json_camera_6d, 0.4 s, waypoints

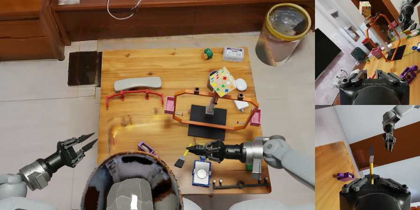R 110 155 1189, -98 -3 20, -13 -69 -71, 8. L -209 107 1127, 73 -47 50, 38 88 28, 22. Camera 1318, 0 -44 -90
{"right": {"position": [0.110, 0.155, 1.189], "rotation": [-0.161, 0.720, -0.674, -0.128, -0.693, -0.709], "gripper": 0.008}, "left": {"position": [-0.209, 0.107, 1.127], "rotation": [0.574, 0.017, -0.818, 0.375, 0.883, 0.282], "gripper": 0.022}}

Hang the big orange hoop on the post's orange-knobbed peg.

{"right": {"position": [0.092, 0.157, 1.192], "rotation": [-0.137, 0.704, -0.697, -0.121, -0.710, -0.694], "gripper": 0.000}, "left": {"position": [-0.262, 0.124, 1.129], "rotation": [0.545, -0.097, -0.833, 0.411, 0.897, 0.164], "gripper": 0.024}}
